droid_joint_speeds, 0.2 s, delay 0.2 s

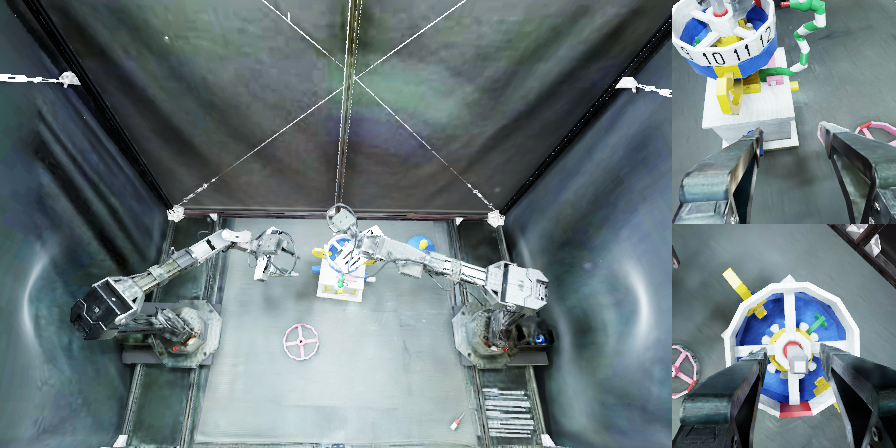R joints -18 8 -9 -14 65 32, 188 -16 255, 35 34 -87, 70 -72 0, 39. L joints 49 -17 40 -68 51 97, 154 127 224, -15 -84 -52, -98 18 -2, 44. Camera -230 48 1236, 46 -3 -89, 0 -100 3

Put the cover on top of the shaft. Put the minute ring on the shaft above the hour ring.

[0.01, 0.06, -0.42, 0.02, 0.36, -0.08, 0.38, -0.49, -0.15, 0.22, 0.43, -0.33, -0.32, 0.29]
